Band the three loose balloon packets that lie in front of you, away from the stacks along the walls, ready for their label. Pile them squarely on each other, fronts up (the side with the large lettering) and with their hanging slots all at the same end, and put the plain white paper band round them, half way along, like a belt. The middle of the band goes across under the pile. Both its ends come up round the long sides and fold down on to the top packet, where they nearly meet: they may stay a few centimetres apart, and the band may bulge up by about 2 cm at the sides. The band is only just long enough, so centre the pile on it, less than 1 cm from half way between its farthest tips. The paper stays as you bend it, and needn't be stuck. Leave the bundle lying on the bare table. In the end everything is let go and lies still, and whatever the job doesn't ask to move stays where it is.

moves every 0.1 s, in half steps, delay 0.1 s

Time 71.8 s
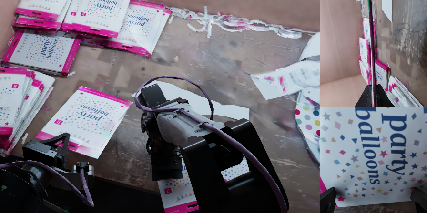C561 R508709321495600499511499401079 L456668322529541586483591463004

R495504493
R495504493
R495504493
R503480495499486494500 L474478528493488505497
R512456498500476488500 L449454556488476512497
R540442500500468488500 L445442566488478512497
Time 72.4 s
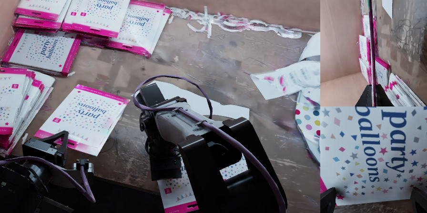C561 R506708320496600496515497401079 L452666327520543588487590459004

R571436504505464489500 L462446558490494518497
R595436501505462489500 L485460551493508525497
R583450500505468489500 L511470533495518519497
R582464495503464490500 L524464539499526508497
R590472493503462492500 L527460551502530500497
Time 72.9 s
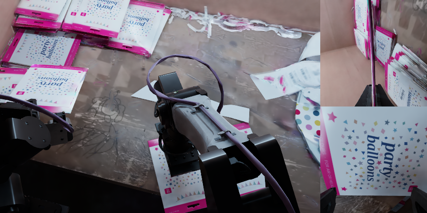C561 R517700321497600496532497405079 L440659338503550587486586451004

R604472493505460491500 L516452568507526493497
R586478492505466491500 L534458554511532494497
R572488484503462492500 L545456558515542492497
R570494482501458492500 L540456567517544492497
R576496483503456492500 L516456583519536489497
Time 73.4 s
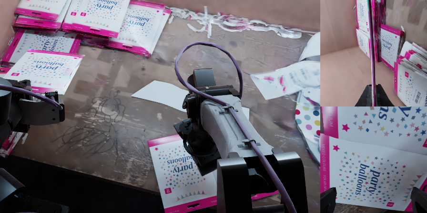C561 R530698321497600497548499413079 L433655349502551586488586450004

R561494487505434493500 L514454587523542489497
R537492489505410493500 L520448586527548488497
R523492493505394493500 L516442585531548488497
R520492495505388493500 L509436581533548489497
R520492495505390493500 L505428578537546491497
